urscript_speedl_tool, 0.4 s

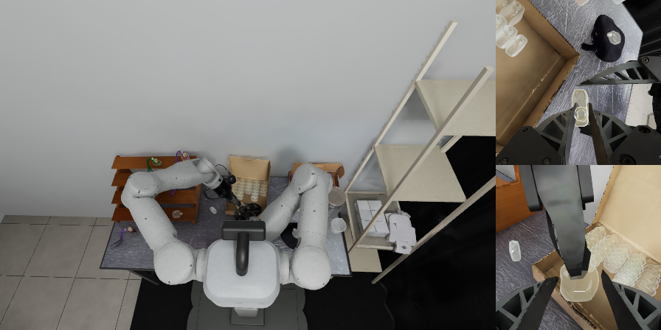R -53 1172 516, -33 59 74, 83 -20 52, 51. L -63 1165 527, 59 74 -32, 35 -59 -73, 15. Camera 1308, -1 84 54, 100 2 0

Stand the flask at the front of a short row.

speedl(in_tool([0.013, -0.001, -0.115, 0.00, 0.00, 0.00]), a=5) # right
rq_move(94) # right
speedl(in_tool([0.000, 0.000, 0.000, 0.00, 0.00, 0.00]), a=5) # left
rq_move(240) # left
